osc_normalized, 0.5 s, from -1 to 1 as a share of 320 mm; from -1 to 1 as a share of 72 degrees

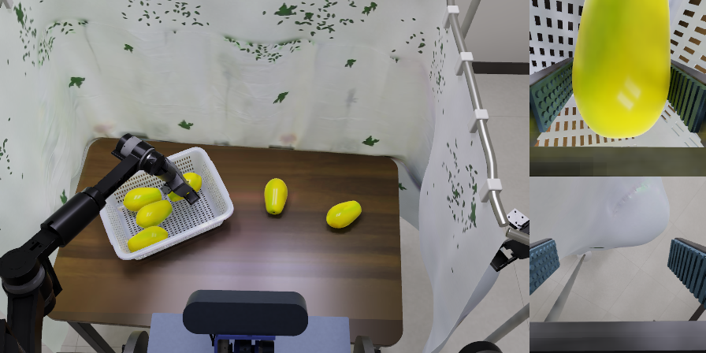R 299 -502 435, 30 -2 -95, 60 -78 20, 84. L 658 224 38, 37 -8 -92, 74 63 25, 66. Camera -182 -27 1434, 53 1 -85, 2 -100 0

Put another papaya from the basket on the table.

[0.000, 0.000, 0.000, 0.000, 0.000, 0.000, -1.00, -0.021, -0.072, 0.280, -0.024, -0.011, 0.014, -0.41]
